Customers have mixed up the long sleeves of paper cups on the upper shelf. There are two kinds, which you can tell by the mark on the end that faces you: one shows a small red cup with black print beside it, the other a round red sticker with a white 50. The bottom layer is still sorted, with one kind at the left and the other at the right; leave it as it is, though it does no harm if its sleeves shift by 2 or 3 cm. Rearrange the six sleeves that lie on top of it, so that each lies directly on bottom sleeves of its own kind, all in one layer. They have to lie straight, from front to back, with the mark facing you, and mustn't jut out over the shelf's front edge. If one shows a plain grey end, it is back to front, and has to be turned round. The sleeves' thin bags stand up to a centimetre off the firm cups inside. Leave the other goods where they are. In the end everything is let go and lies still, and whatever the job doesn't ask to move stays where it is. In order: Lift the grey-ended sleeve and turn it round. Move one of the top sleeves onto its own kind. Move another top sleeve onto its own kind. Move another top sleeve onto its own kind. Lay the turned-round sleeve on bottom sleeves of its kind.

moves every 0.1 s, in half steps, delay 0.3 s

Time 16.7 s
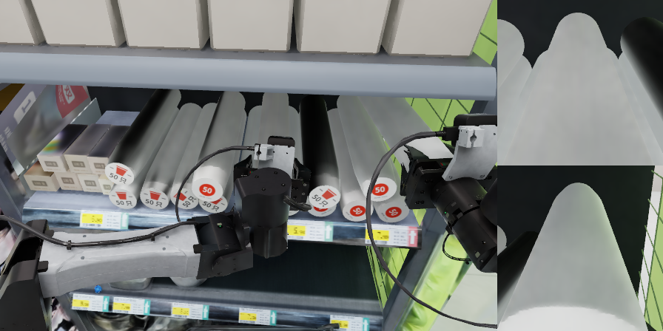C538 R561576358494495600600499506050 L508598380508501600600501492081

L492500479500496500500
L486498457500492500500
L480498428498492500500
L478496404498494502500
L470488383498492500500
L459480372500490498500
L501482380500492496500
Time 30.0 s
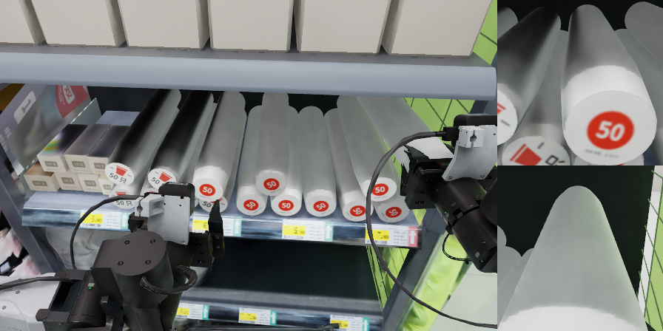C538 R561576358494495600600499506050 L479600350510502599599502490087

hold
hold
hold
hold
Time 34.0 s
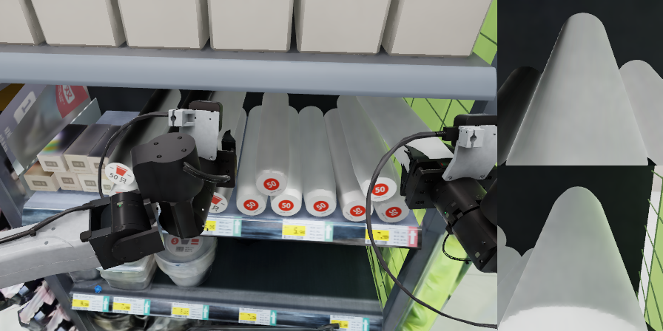C538 R561576358494495600600499506050 L481579373509498600600500491051

L491486487
L491486489
L493488493
L492490497
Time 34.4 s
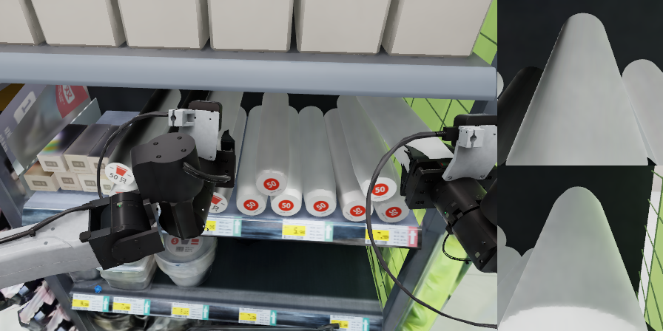C538 R561576358494495600600499506050 L481578372508498600600501492051

L492494497
L494496497
L496496498
L496496498
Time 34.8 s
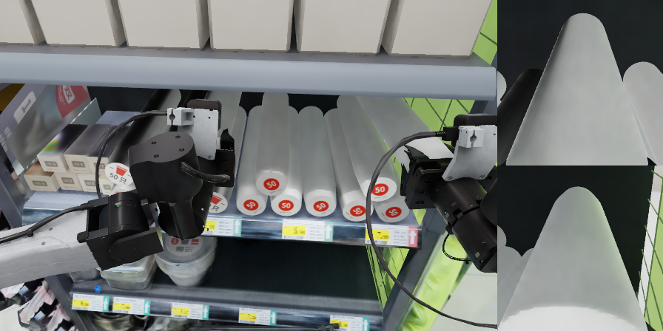C538 R561576358494495600600499506050 L480578372507498600600501493051

L496496498
L496496498
L496496498
hold
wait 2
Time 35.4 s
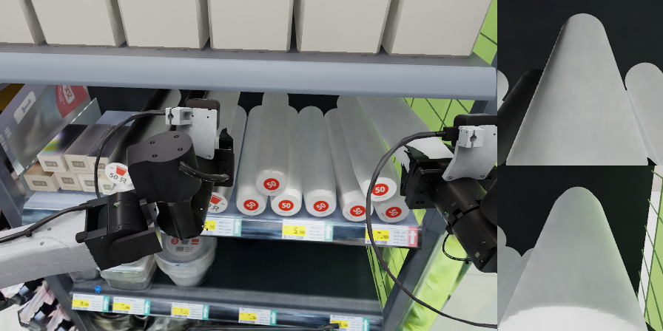C538 R561576358494495600600499506050 L480577371507498600600501493051

L502504500
L502502500
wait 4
L522498500502498500490
L542496498502496498490
L595498494504494500490
L639510494503494506490
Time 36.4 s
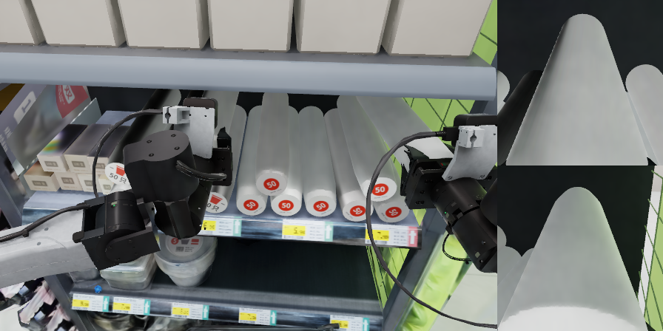C538 R561576358494495600600499506050 L480577371507498600600500493051

L671528495500494518490
L681538494500494524490
L671530495501496510490
L657524496502500496490
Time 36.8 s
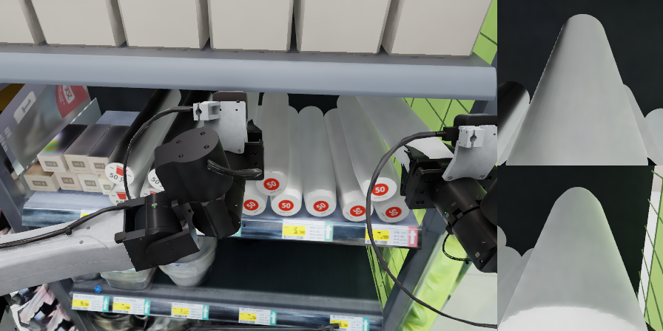C538 R561576358494495600600499506050 L499574369506494600600497494051

L611544518499500494490
L575570539496500498490
L541584554494500499490
L525586562494500497490
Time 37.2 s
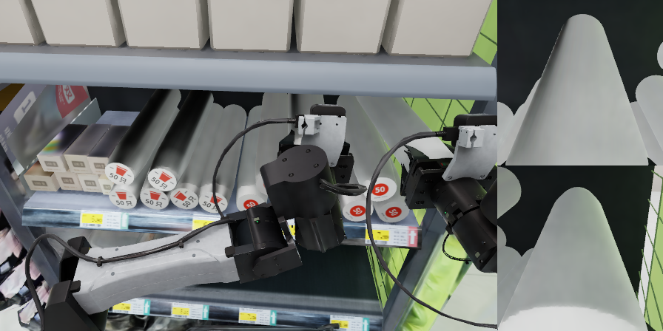C538 R561576358494495600600499506050 L525578368507494600600499493051

L514584564494498497490
L513588557494498503490
L515576537
L514570527495502506490
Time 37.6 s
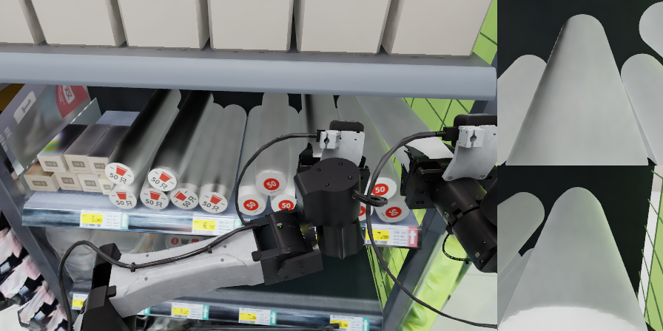C538 R561576358494495600600499506050 L529588374505497600600499495051

L510550519
L504528518
L499514516
L499514516
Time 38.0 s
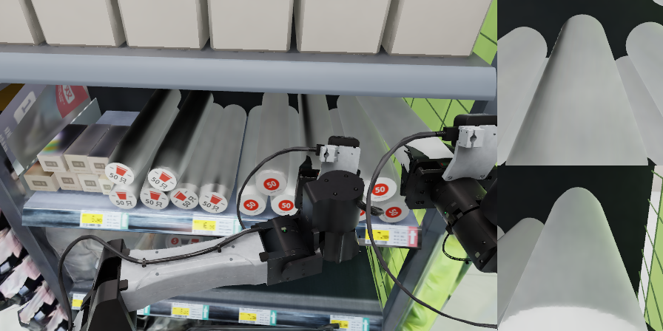C538 R561576358494495600600499506050 L531597377506499600600503494051

L498514518
L498514518
L497512516
L499512510
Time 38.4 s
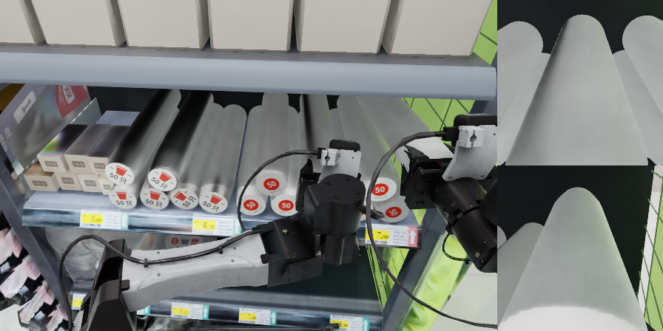C538 R561576358494495600600499506050 L531597377506499600600502494051

L499512506
L499510506
L500510504
L500510504
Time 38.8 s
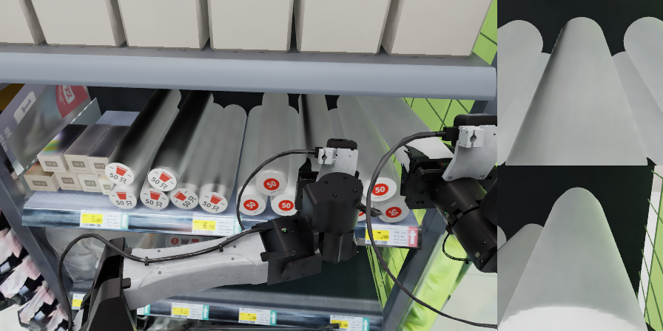C538 R561576358494495600600499506050 L530598378506499600600500494051

L500508504
L502508502
L502508502
L502508502
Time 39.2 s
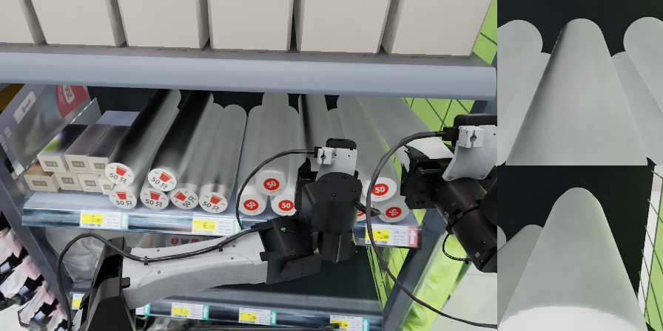C538 R561576358494495600600499506050 L530598378506499600600500494051

L502508502
L502508502
L502508502
L502508502
L502506502
L502506502
L500506502
L502506500
L502506500
L502506500
L502506500
L502506500
L502506500
L502506500500500502522
L502504500500500502522
L502504500500500502516
L507504495
L507504495
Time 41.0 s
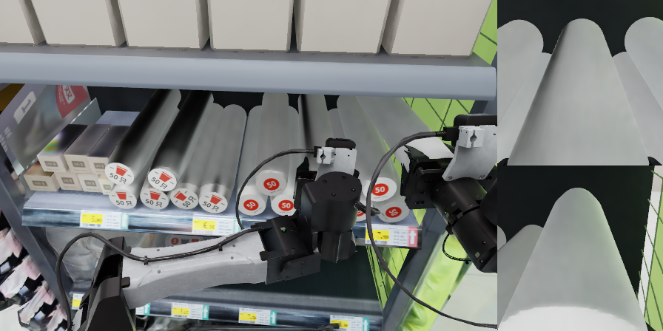C538 R561576358494495600600499506049 L529598379505499600600500495071

L507504495
L500504472500500500500
L494502449498496500500
L489502423
L489498395
L492496365498504502500
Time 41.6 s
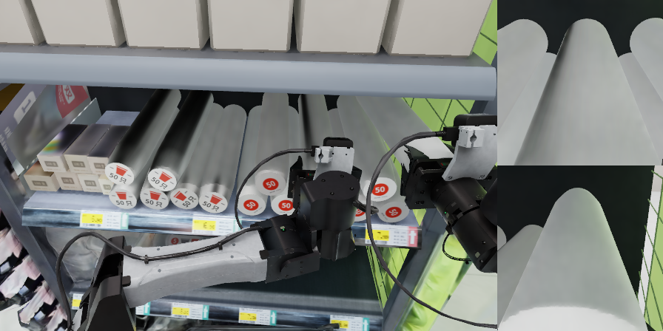C538 R561576358494495600600499506049 L529598379504499600600498496071

L482480360498508498500
L438452382499524494500
L398426405497540488500
L351390435496552478500
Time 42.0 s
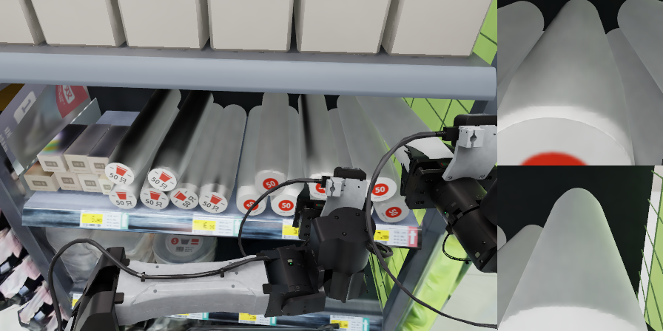C538 R561576358494495600600499506049 L532605360507501600600506493071

L329366457495558465500
L326376465493562465500
L339402464494566473500
R473498488500476500490 L357422455494578477500
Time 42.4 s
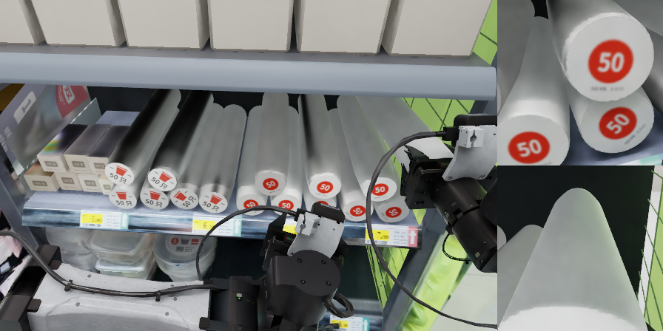C538 R561576358494495600600499506049 L512600348527504596595512473071

R446498475502452500490 L370428446494590479500
R426498451504424500490 L397430441494594479500
R414500432504406502490 L421434435494594477500
R415508420500394500490 L456450430496592482507
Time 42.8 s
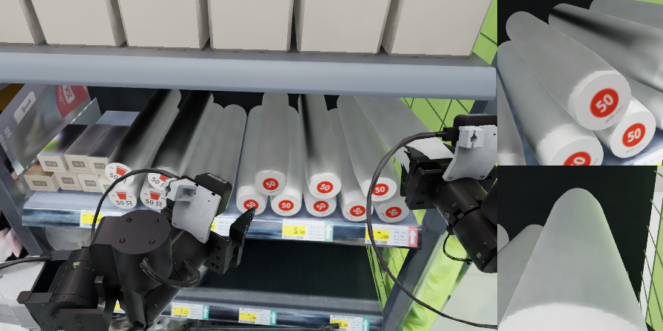C538 R559576357487495599599499513049 L484591344556508582582509443071

R417510412498390500490 L478464426495592486507
R426512405496388498490 L487464421497590486506
R431512400496388498490 L487462415499590486500
R441510396496388498490 L480454406501592486505
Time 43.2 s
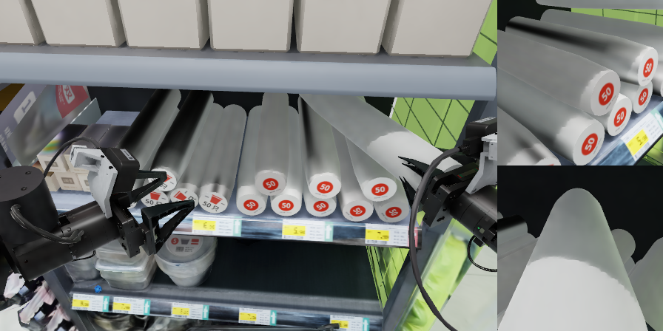C538 R553575348448493585585499552049 L470585343581507559559502419077

R447508391496388498490 L475450401503592486500
R455508398496392498490 L470444407507592487506
R462508406496398496490 L467442417509588487505
R470514435492420495490 L486446433509570489500
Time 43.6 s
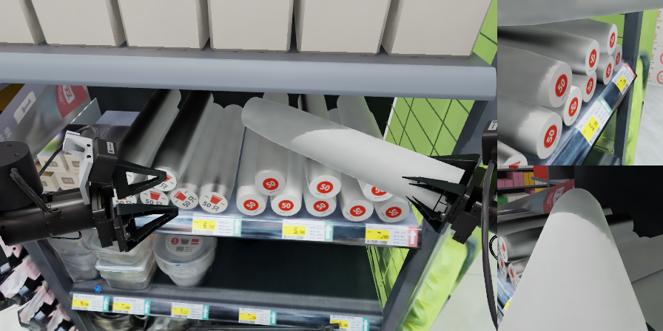C538 R548574338415494553553499585049 L467586342595508530531497405083

R478516458490442495490 L505456440507550491500
R486508473492464497490 L505456446511532491500
R493504483494480497490 L496456453511518493500
R495500492496488498490 L492454453513512491500
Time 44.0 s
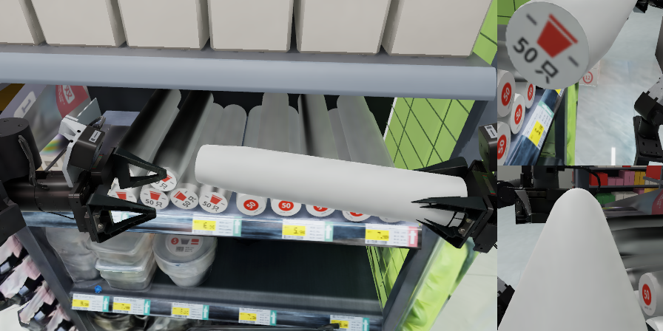C538 R544575329401495516516500599049 L466584340600506500500493400087

R496498498498494500490 L490452455515510491500
L492456457513508491500
R498498502 L492456459513508491500
R498498502 L491462463511506493500
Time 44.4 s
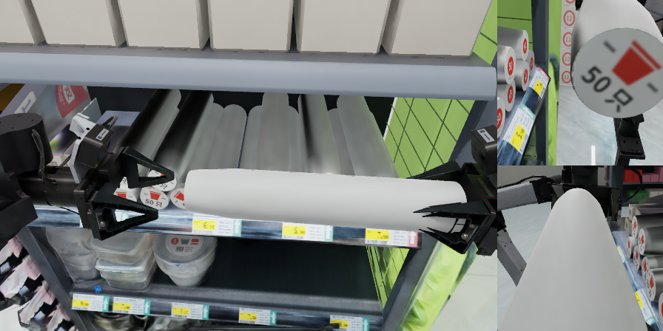C538 R544576327400495509509501600049 L467584340600506496497491400087

R500496502 L492474475508504497500
R500494500 L497490488
R500494500
R500494498 L502506504
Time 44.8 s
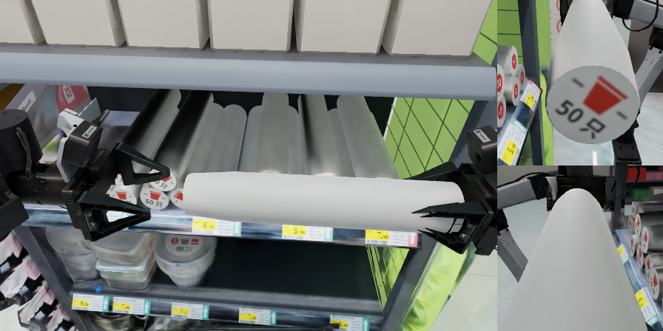C538 R543576327400496508508502600049 L466579336600503493493497400087

R500496498 L502506504
L502506504
L502504504
L502504504
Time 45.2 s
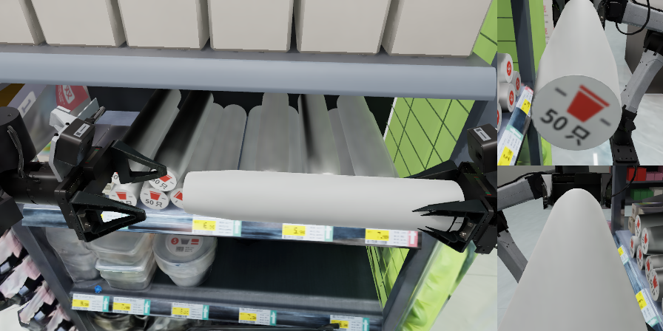C538 R543576327400495508508502600049 L466578334600502492493497400087

L500502504
hold
L521494508500496500500
L543486512500492498500
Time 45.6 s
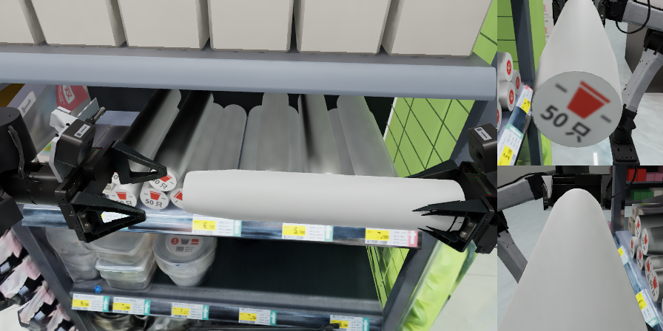C538 R543576327400495508508502600049 L466578334600503492492498400087

L555482511500492498500
L555482515500490498500
L553484517500488498500
L552484521502486496500
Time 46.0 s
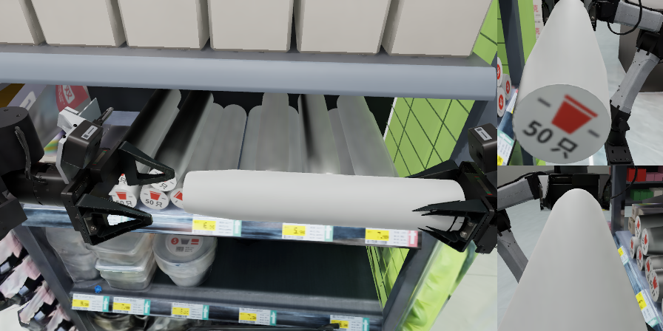C538 R544576327400495508508502600049 L471577332599503489489498401087

L559484515502488496495
L567486512500490496495
L570492506500494498494
L566496502498496500500
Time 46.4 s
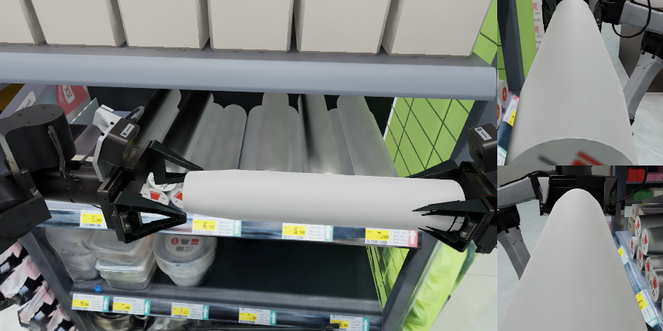C538 R544576327400495508508502600049 L481577333599503490490498401086

L542492504498494498495
L519486508500492496500
L505482510500492496494
L501482508500494496500
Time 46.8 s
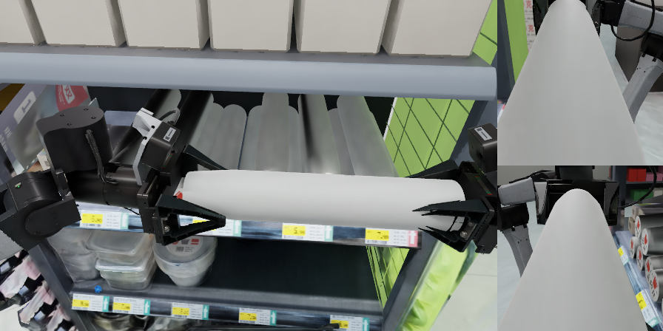C538 R544576327400495508508502600049 L491579331599505488488497401079

L503486506500496496495
L505490507
L505492507500496498460
L503492506500496498460
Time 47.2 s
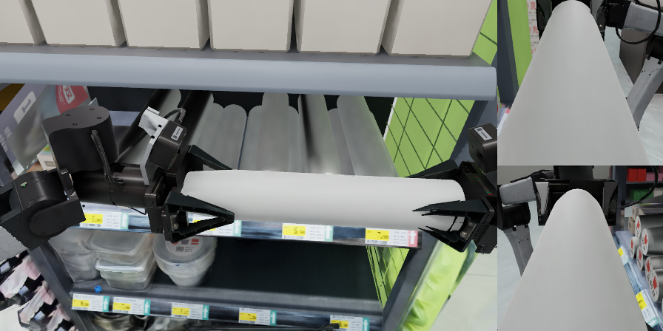C538 R544576327400495508508502600049 L493578332599504489490498401072

L502490504500498498480
L502492504500498498481
L502492504500498498481
L500492504500498498481
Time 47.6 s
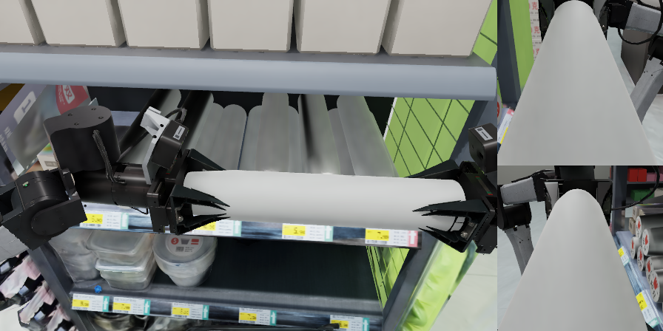C538 R544576327400495507507502600049 L493578332599504490490498401050

L500494504
L500494504
R500502502498500498536 L500496504
R500504502498500498536 L500496504
R500506502498498498523 L500496502
R497512506 L494490495
R497512506 L493488491
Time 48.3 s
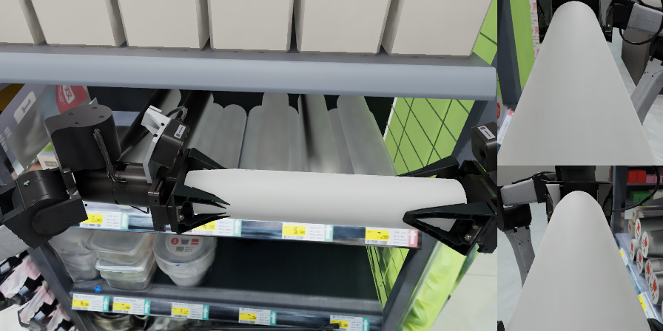C538 R544574327400495508508500600083 L494578333599505491491497400050

R497512506 L493488491
R529506487498490498500 L493488491
R561500465498480500500 L493490493
R581504475498488500500 L493490493
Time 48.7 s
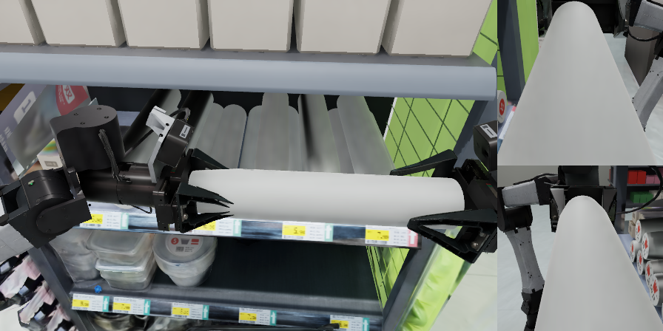C538 R544574327400495508508501600083 L494578334600505492492496400050

R584516485492498497500 L493492493
R551528494482498496500 L495492493
R520528496478494496500 L496496496
R502522496478492498500
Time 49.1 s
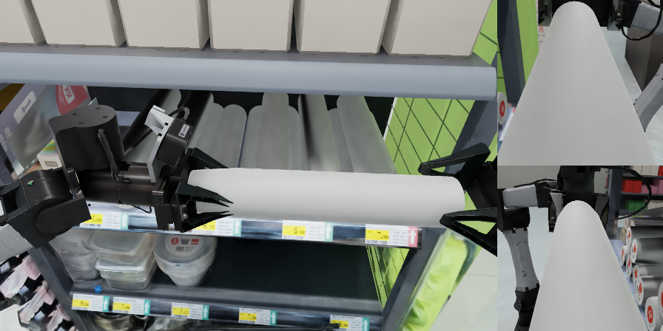C538 R557572326401493509510492599083 L494578333600504492492497400050

R502518502484496499500
R501516506488500499500
R501516508490500501500
R501512508494500501500
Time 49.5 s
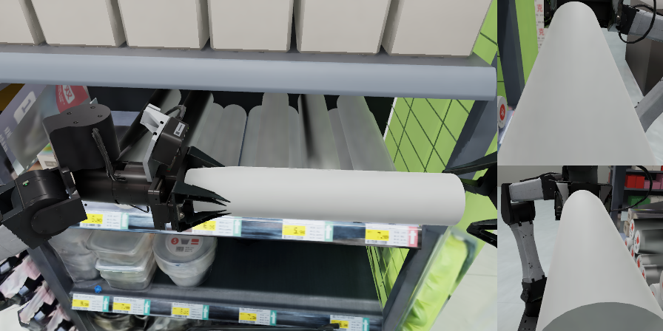C538 R559573324400495506507496600083 L493577333600504492492498400050

R500506504494500499500
hold
R500494498
R500486496512502501500
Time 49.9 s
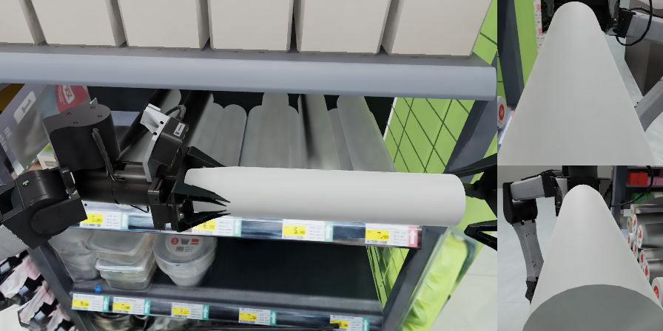C538 R559575325400495506506501600083 L493577333600504491491498400050

R500488496510502501500
R500492496
R500492498
R500494498
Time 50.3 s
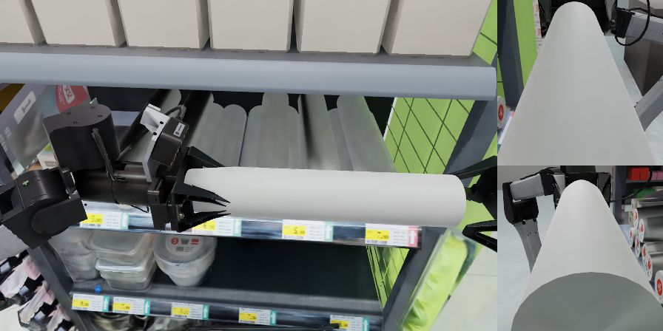C538 R559576326400495507506503600083 L493577333600504491491498400050

hold
hold
hold
hold
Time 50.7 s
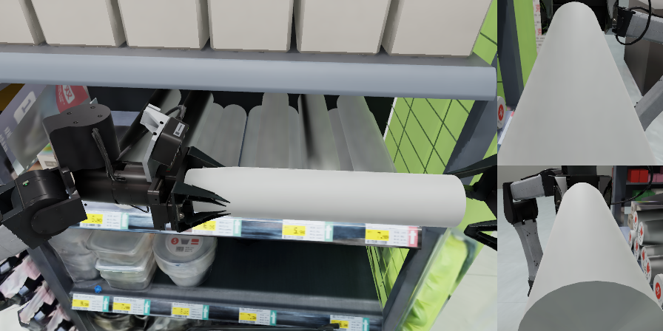C538 R559575325400495506506501600083 L493577333600504491491498400050

hold
hold
hold
L476500518498490500490
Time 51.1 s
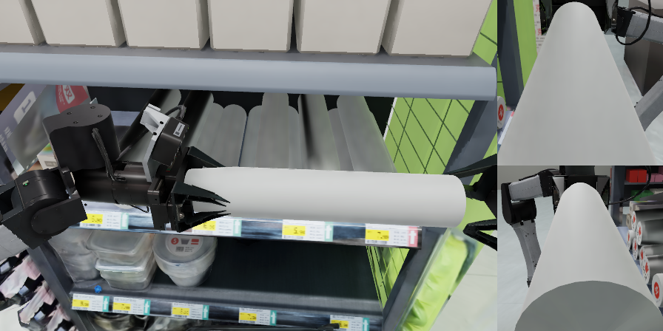C538 R559575326400495507507501600083 L493577333600504491491498400050

L455500534498478500490
L444500561498446500490
L448510584496420502490
L463520601494402501490
L474528614492392503490
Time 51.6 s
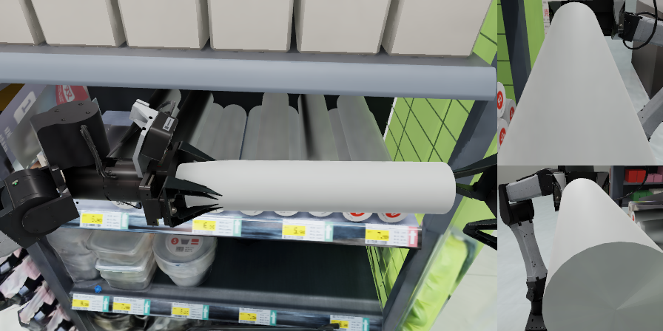C538 R559575326400495507507501600083 L488573334600501499499500400050

L476536614490388503490
L470534616492386503490
L468536614492386503490
L468538612492386503490
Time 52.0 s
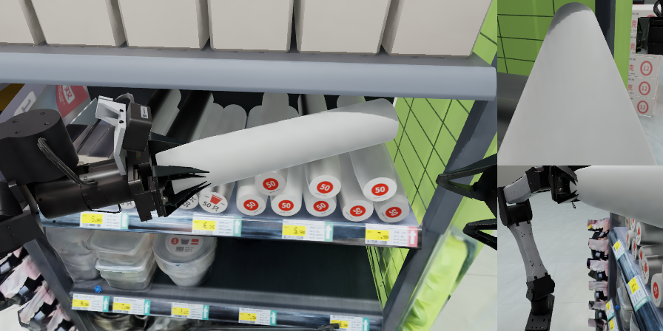C538 R559575326400495507507501600083 L484571343591498540540500409050

L467542605492386505490
L463536597493388505490
L470524588496398504490
L479518580498408502490
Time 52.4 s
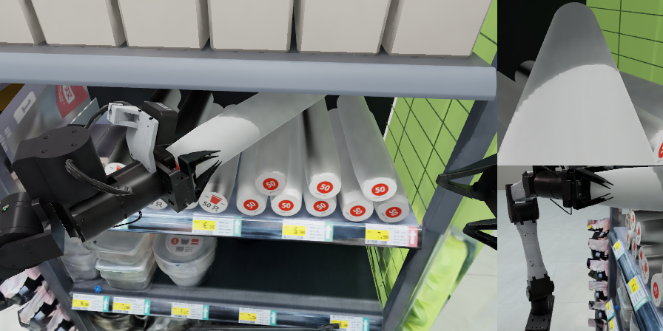C538 R559575326400495507507501600083 L483574357561498579579497439050

L490544573498434504490
L498572572495458508490
L498590568493476511490
L498606568493484515490
